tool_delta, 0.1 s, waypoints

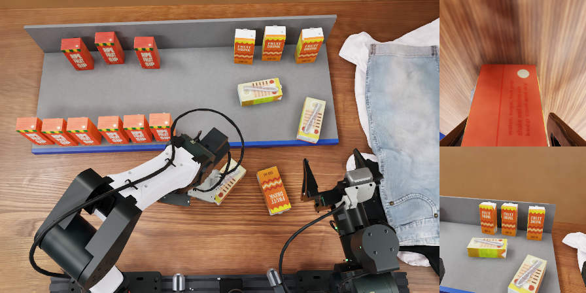R 203 702 201, -20 2 98, 98 0 20, 93. L -137 873 184, -38 92 4, -11 0 -99, 50. Camera 901, -2 95 31, 100 2 0

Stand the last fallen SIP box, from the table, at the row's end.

R500500500500500500500 L496498501499500500483
